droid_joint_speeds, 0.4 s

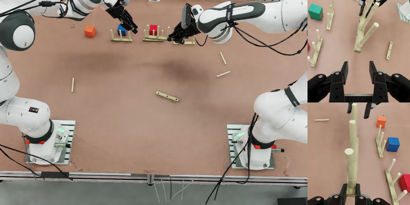R joints -36 36 74 -130 27 169 -86, 489 -89 202, 7 75 -66, 100 -8 1, 17. L joints -6 20 -22 -107 -45 125 80, 509 96 239, -21 -65 -73, -94 -6 33, 42. Camera -315 0 1169, 40 -1 -91, 2 -100 2

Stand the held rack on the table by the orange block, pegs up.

[0.00, 0.00, 0.00, 0.01, 0.00, 0.00, 0.00, 1.00, -0.04, -0.07, -0.06, -0.14, -0.01, 0.28, 0.37, 0.52]
